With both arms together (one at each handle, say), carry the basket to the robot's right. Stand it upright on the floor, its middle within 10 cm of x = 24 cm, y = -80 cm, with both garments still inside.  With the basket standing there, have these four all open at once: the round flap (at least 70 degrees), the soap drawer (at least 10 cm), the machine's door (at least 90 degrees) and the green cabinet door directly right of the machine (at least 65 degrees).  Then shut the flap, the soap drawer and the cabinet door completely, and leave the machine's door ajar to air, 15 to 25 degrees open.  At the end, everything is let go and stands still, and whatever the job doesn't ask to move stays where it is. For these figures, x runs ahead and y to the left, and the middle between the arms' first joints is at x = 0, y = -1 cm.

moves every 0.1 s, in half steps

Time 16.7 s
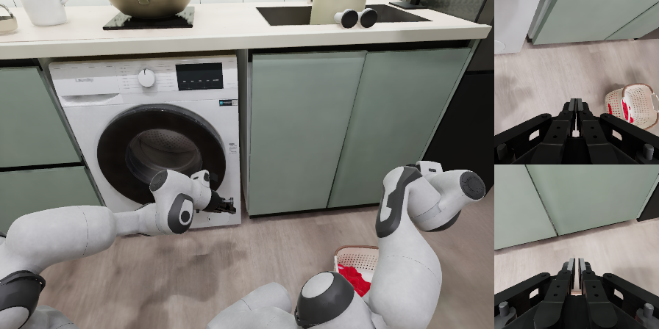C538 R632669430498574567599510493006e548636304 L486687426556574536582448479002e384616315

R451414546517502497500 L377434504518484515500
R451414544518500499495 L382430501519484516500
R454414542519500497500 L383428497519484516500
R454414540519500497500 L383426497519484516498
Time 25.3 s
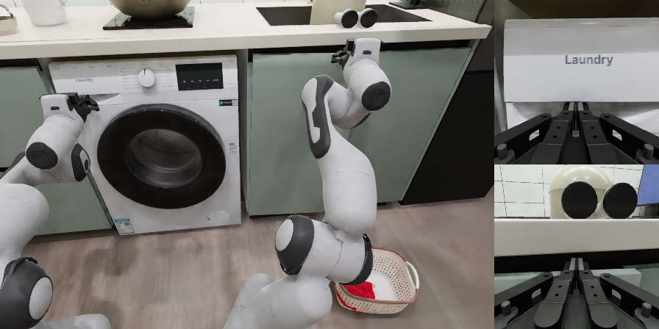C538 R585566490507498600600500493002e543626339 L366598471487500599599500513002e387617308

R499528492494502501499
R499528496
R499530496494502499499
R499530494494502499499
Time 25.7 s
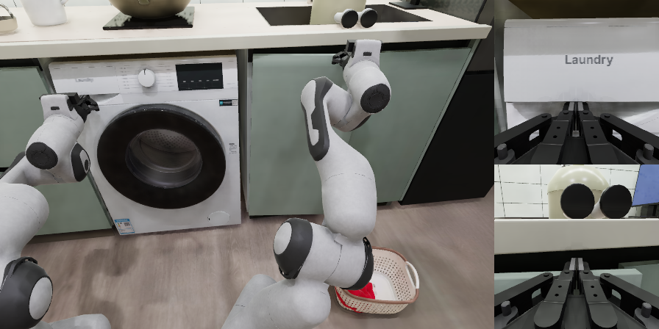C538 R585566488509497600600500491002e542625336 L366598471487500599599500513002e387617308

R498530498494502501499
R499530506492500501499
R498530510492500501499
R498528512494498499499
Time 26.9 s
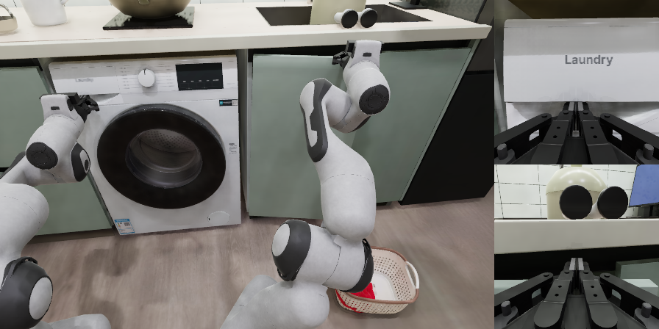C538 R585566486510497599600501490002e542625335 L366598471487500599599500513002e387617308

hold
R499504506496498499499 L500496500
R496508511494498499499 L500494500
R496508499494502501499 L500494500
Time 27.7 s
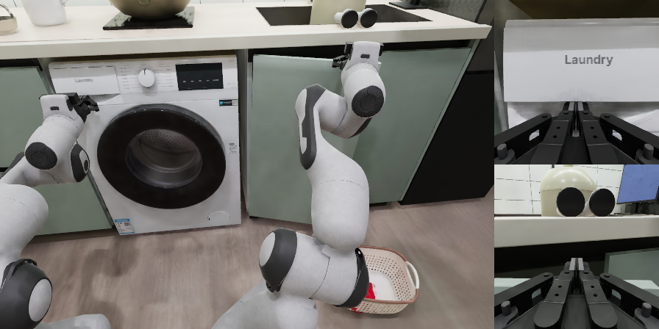C538 R584566475520501598598500480002e533622325 L366598470487501599599500513002e387617306

R479506394496526501499 L506494456
R470506397498526500499 L508494445
R464506396498526502499 L508494443
R457506401498526502499 L508494443
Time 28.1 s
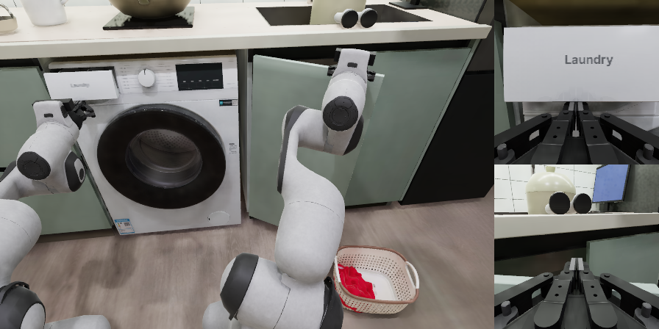C538 R579566454538502592593500462002e514621309 L367598459487501599599500513002e388619296

R452506404496526501499 L508494445
R446506407496526501499 L508494445
R441506410498526502499 L508494445
R436504417498526502499 L507494448
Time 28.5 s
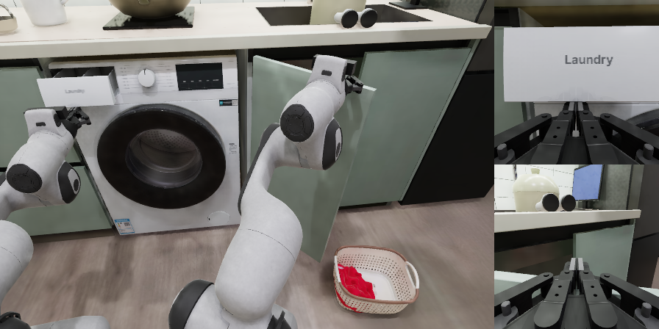C538 R568566435554504584584500446002e493625298 L369598448487501599599500513002e389623285

R431504422498526502499 L509494453
R431504431498526502499 L506494465
R430504438498524502499 L505492470
R440504452498520502499e440538483 L504492480
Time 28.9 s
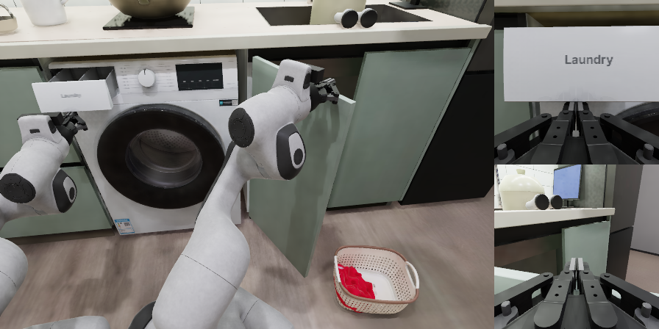C538 R556566423567505574575500433002e475633293 L370598442487501599599500513002e390627279

R446504460498516502499e456532486 L504494487
R458504472500512502499 L503496494
R465504477500510502499 L502498498
R478504486500508500499 L502504498
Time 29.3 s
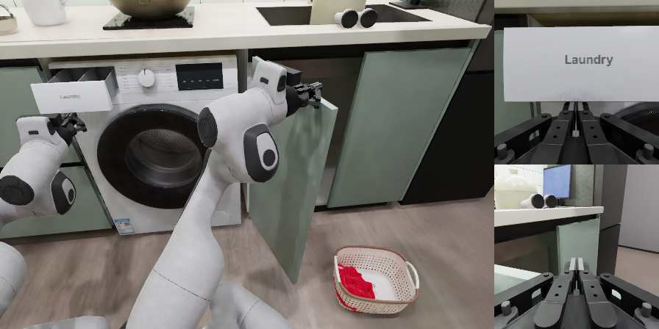C538 R546566416574506567567500426002e468639291 L370598440487500599599500513002e390628277

R486504489 L502510498
R495502495 L502516500
R498500498 L500520500
R500492500 L500516500
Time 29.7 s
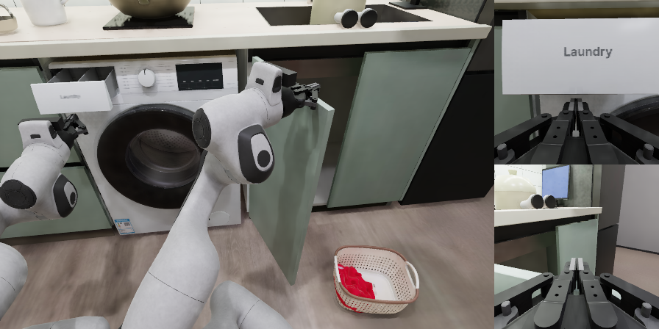C538 R545566415574506567567500425002e466639291 L370601440487500599599500513002e390628277

R500484500 L500512500
R498476500 L500506500
R498474502
R498484502
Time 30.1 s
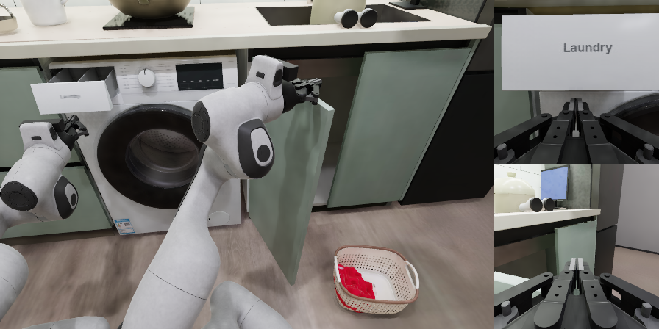C538 R545563415575506566566500425002e467638292 L370602440487500599599500513002e390628277

R497492504
R495498503
R496496501
R496496501
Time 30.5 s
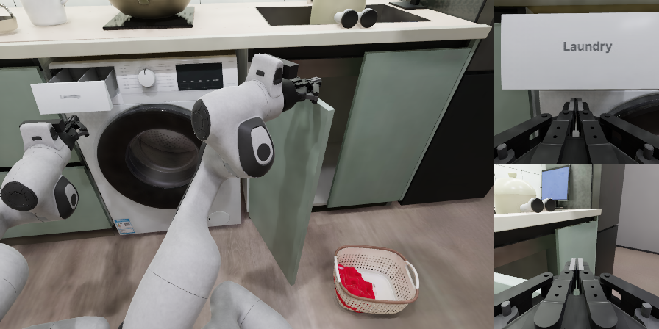C538 R545562415574506567567500426002e467638292 L370602440487500599599500513002e390628276

hold
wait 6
R492500497 L501502492
R483498495 L501504484
R460496487 L507510463
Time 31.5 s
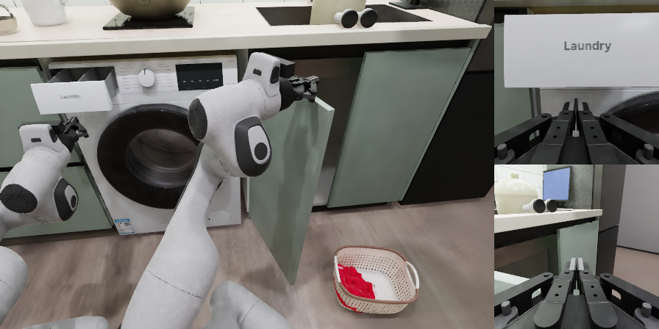C538 R542562415574506567567500426002e467639292 L370602438487500599599500513002e390630274

R441494477 L509514449498502502498
R428502473496500501499 L531514451492508511498
R424510472493498503499 L547512464486514520498
R435536478484490507499 L569506490482520529514
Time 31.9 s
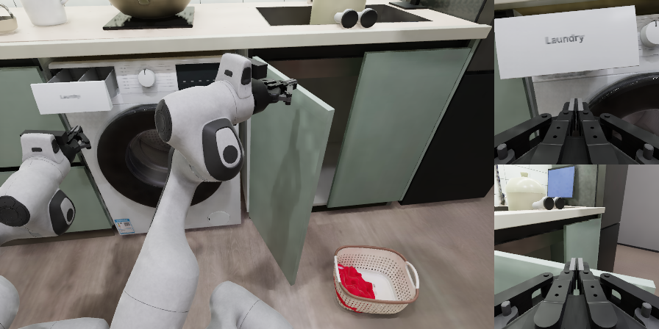C538 R528563410573510567568498427002e465643288 L378605429493505600599512507003e388636266

R447556480476486510499 L576502506479524537509
R462586483465480514499 L583498513477526538515
R470596484461476515499 L579496512477526538506
R475606483456474516499 L577498512477526538512
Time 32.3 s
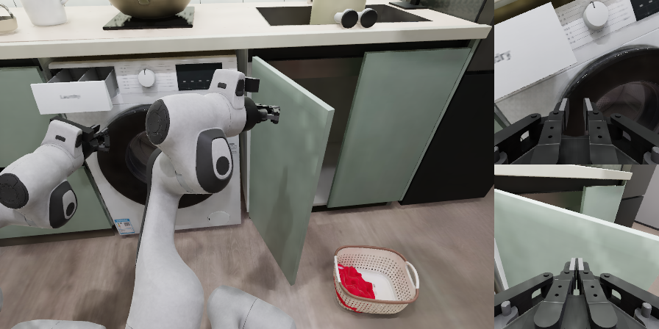C538 R519580407561535572579487440002e473645280 L395606431507521598591539485019e379634267

R475604483456476516499 L579500512477526538507
R472604485458478517499 L581498513476526540513
R474602487458478517499e558494484 L579496512476524540507
R477606490461478515499e559492486 L579498512477524538513
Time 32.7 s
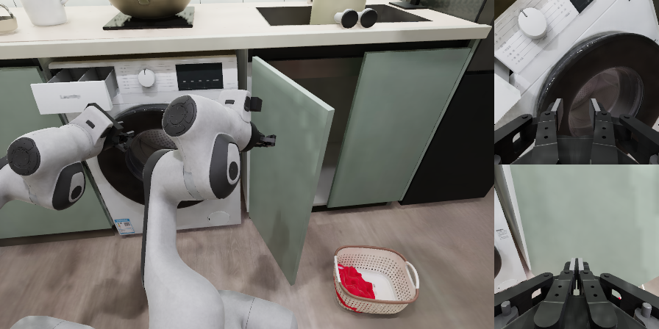C538 R513603404543563565589481459002e484645276 L413606433516540590571559461034e373629275

R477608492461478515499 L579498512479524539507
R477612492463478516499 L578500516478524541512
R479614492463480516499 L578500518476524540506
R480616496465480514499 L576502528476524540510
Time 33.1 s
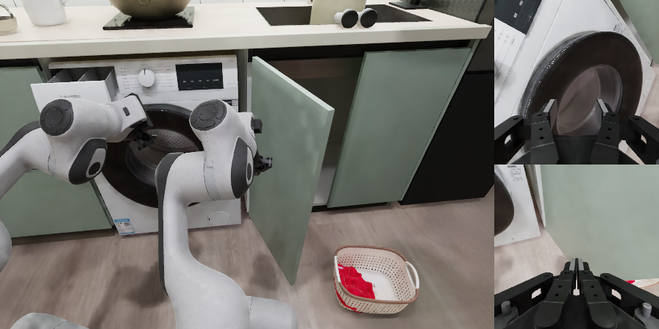C538 R508626403526583549596482479002e493643274 L430607436517559579542568440047e374622289

R480620498465482512499 L573506534476524540505
R480622498467482512499 L571514545476524540506
R482624499469482513499e546492504 L572516554476524540500
R484626501469484513499e550490507 L569520565478522541500
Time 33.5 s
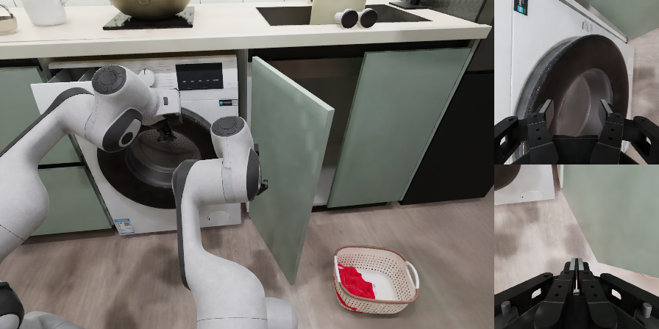C538 R504648402514594532599487494002e499642275 L443611443512573567513566426054e380616307

R484628501469484513499 L566522571478522541500
R485616503472484511499 L563522568479520537500
R489604504476486510499 L555518567482518533500
R489582502481490507499 L541512552485514528500
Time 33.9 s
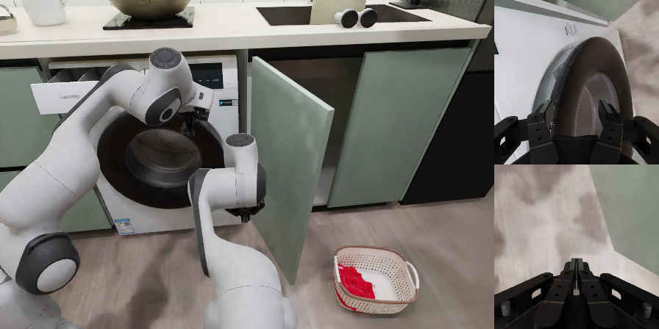C538 R501675402503599510600496509002e506638279 L458618459499585553481552417054e394619338

R489568502484492507499 L533508541488512522500
R493542503491494504499 L520502524493508515500
R500528502495496503499 L511500516496504509500
R500510500 L501498506
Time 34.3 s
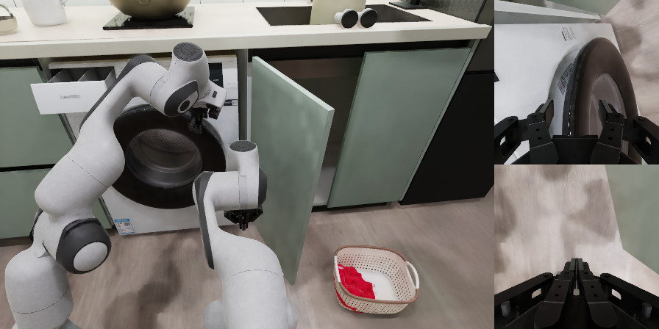C538 R499683402500600503599500513002e507635282 L463620463494587549472546416054e402626352

R502504500 L498496502
L496498501
hold
hold
hold
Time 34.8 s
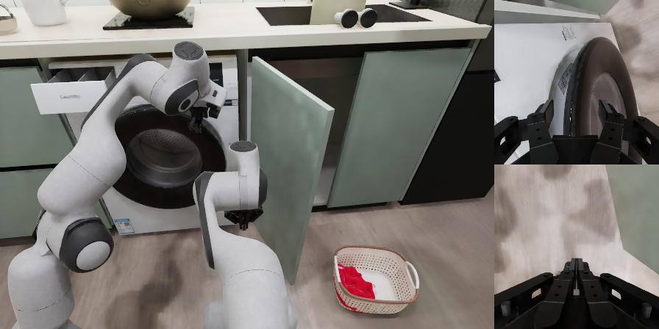C538 R499683402500600503599500513002e508635282 L462619464494587549471545416054e403626353

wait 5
L497502504
L495506507
L487514514
L482518521502500498500
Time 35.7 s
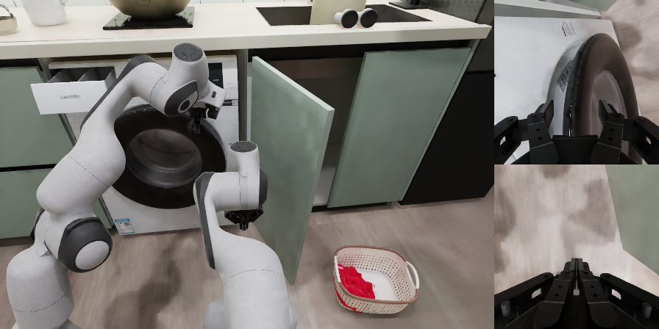C538 R500684402500600503599500513002e508635282 L460621466493587549472546415054e402626352

L478522520
L478524518
L480524509
L481522505
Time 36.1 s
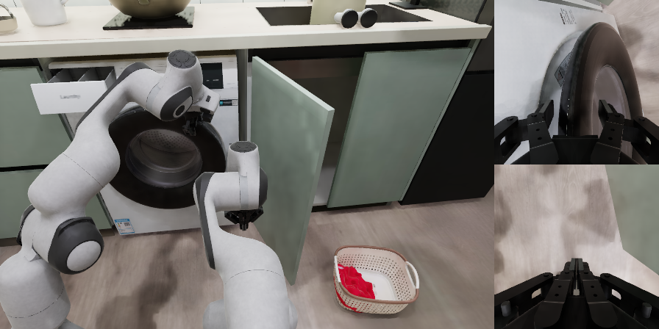C538 R500684402500600503599500513002e508635282 L456626469493587550472546416054e398623349

L484520501
L488516500
L493512503
L496506501
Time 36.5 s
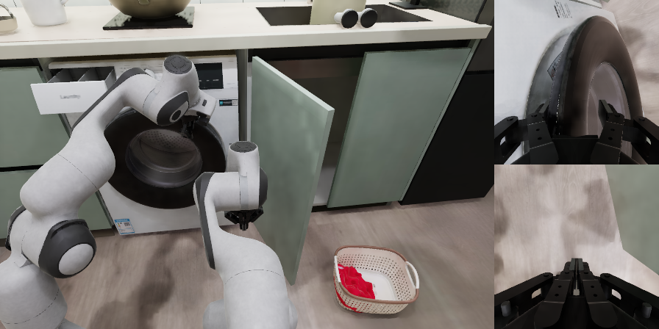C538 R500684402500600503599500513002e508635282 L453629469494586550472547416054e396621345

L499504496
L499504492
L500504480498504500500
L499504471496508499500
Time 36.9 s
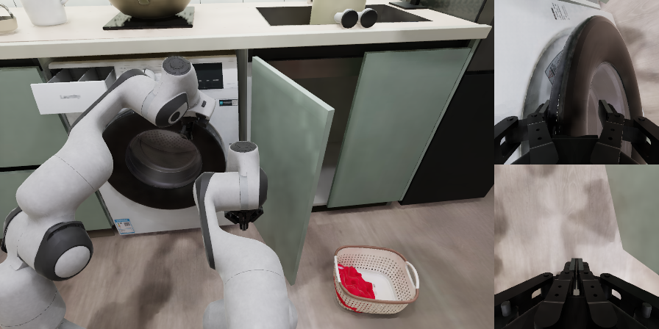C538 R500684402500600503599500513002e508635282 L453629466495587550471546416054e395620343

L497506451490510498500
L495508438486512497500
L489510415476516496507
L484512399470518495507
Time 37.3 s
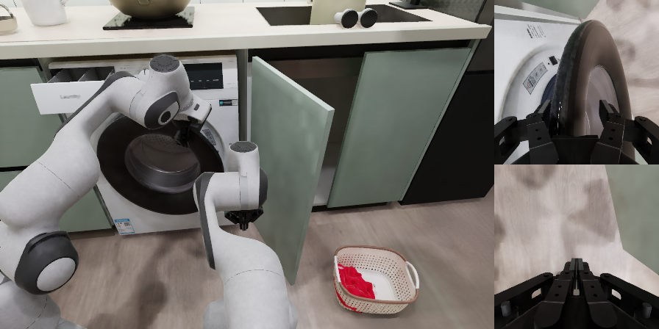C538 R500684402500600503599500513002e508635282 L453629452502592540463538415058e391618334

L479508382470524497509
L480500376476530498500
L468500372488536500500
L457500378496542499500
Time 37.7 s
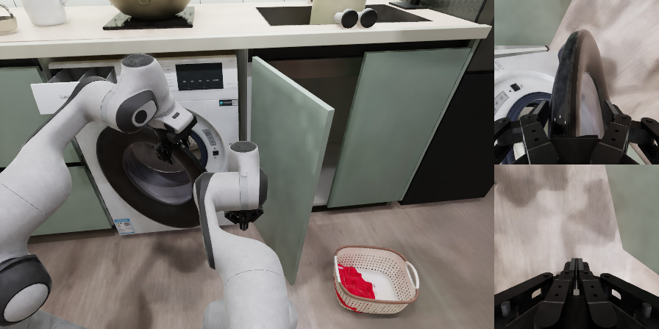C538 R500684402500600503599500513002e508635282 L447629427509596526444526422064e385616318

R497510506 L440504385500542498500
R496520509 L433504388498542498500
R491548525504500501499 L423506399500542500500
R487568538506500501499 L416504403500542500500
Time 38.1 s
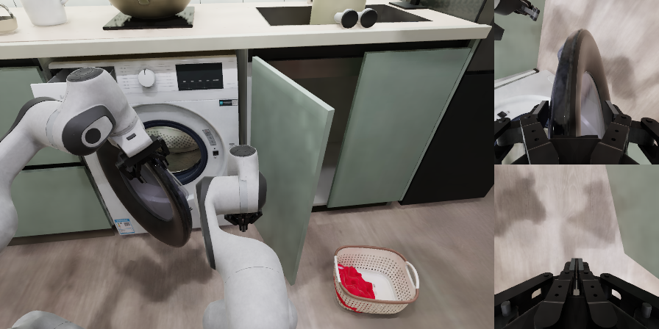C538 R499690405499600505599500513002e508634283 L433629404517596522423527443064e373620295

R480596551508500501499 L407504410498542500500
R479606557508502501499 L399504417498542500500
R476608563510502502499 L393504428500542500500
R476606563510500502499 L390502435500542500500
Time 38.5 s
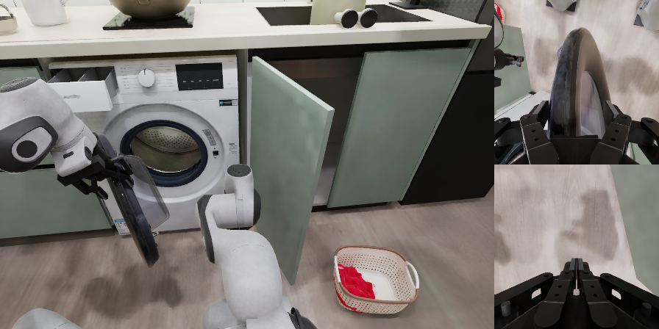C538 R495711417499599512599500512002e508628292 L412629387523596515409527469064e361627283

R468598563511500504499 L384502444500542502500
R464596567513502504499 L380502454500542502500
R455588571515502507499 L376500465500542500500
R450584572515500507499 L373498471500542500500
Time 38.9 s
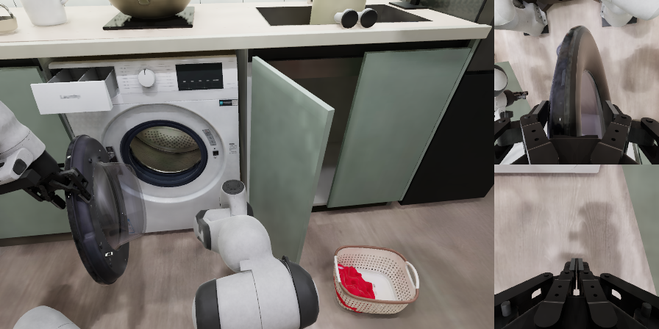C538 R487730430495598521599502512002e506619312 L388629377527596507404527498064e351633279

R444576575517502509499 L381496482500538500500
R437572578519502509499 L394496493502534502500
R428568580519502509499 L417496497500528502500
R426566584518502511499 L431496500500524502500
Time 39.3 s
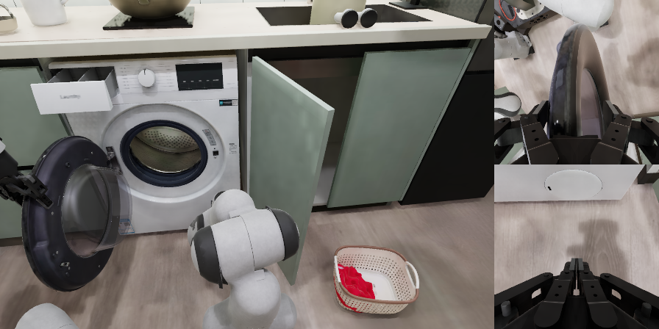C538 R473745445489593534599507512002e501616341 L367630375527596500406527520064e343635282

R425562586520502512499 L457496502500516500500
R428562584520502512499 L473496503500508500500
R436556574519502509499 L491496503
R445550569517502509499 L496496501
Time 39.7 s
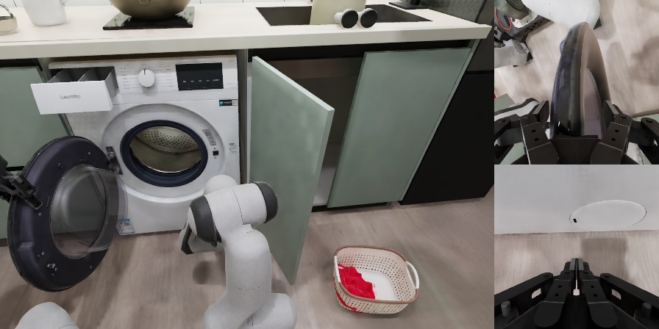C538 R459756461483587547598513512002e494623368 L362629375528596499407527525064e340635284

R455538555513502506499 L500496500
R460534543511502506499 L500496500
R480522529508502503499
R488514520
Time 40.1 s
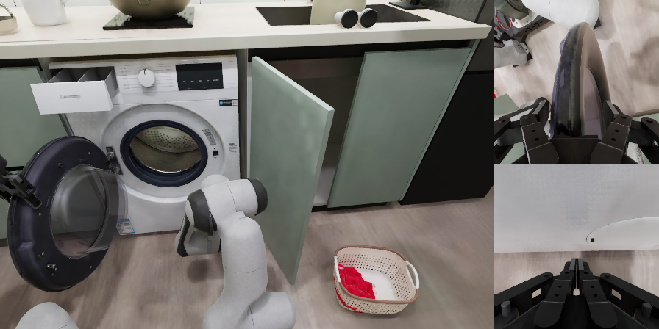C538 R452762468480582553598515513002e490631380 L362629375528596499407527526064e341635284

R497506508
R501502506
R506504501
R504504501
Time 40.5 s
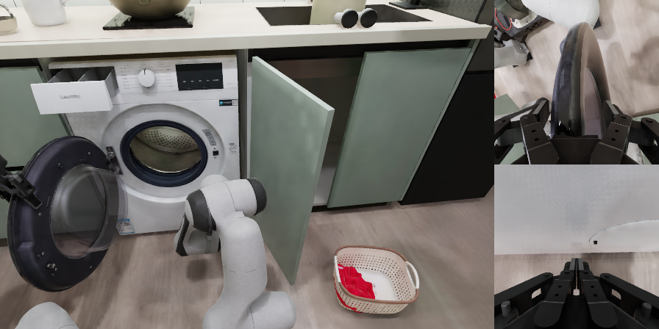C538 R451762469480582553598515513002e489631380 L362629375528596499407527526064e341635284

R504504501
R504504503
R502504502
hold
hold
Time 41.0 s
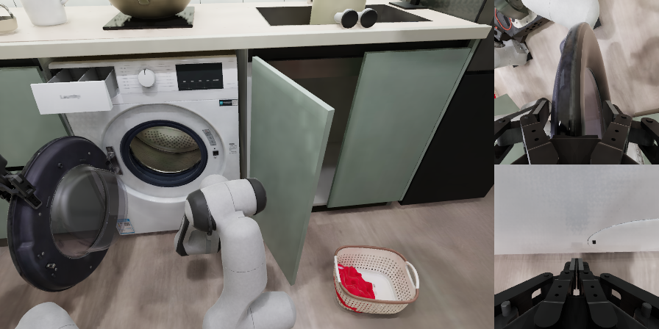C538 R451763469480582553598515512002e489631381 L362629375528596499407527526064e341635284

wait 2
R499498506
R498498512502502502499
R498498512
R498500510
R496498511
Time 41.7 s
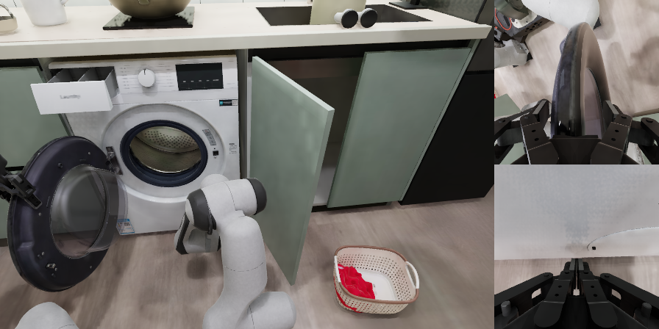C538 R451762471480582554598516512002e489632382 L362629375528596499407527526064e341635284

R496498513
R498502512
R500502510
R500500512
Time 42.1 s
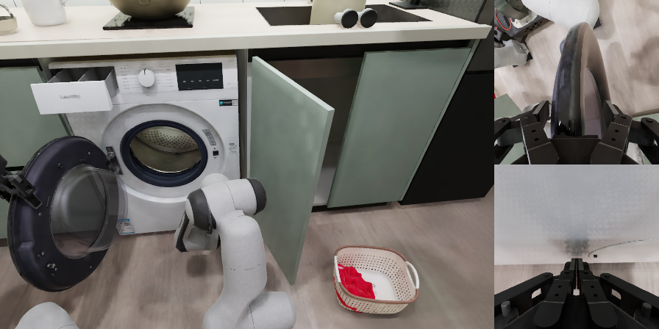C538 R451762474480582554598516512002e489633382 L362629375528596499407527526064e341635284

R500500512
R500500500
hold
R500498498
hold
R506500499
R514500501
R520498504500500498499
